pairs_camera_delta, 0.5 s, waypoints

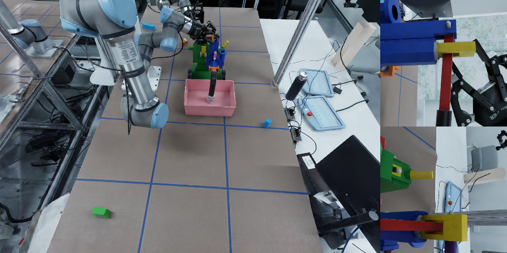R 138 -493 1101, 84 13 53, 52 -45 -72, 46. L 23 -556 1162, 20 86 -47, -1 -48 -88, 71. Camera 1012, 0 -57 -82

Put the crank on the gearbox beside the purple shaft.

R: position x=-4 y=-3 z=-6 rotation rx=+0.1 ry=+0.1 rz=-0.1 grip=-1 | L: position x=-8 y=-48 z=+8 rotation rx=+0.0 ry=+0.0 rz=-0.1 grip=+1
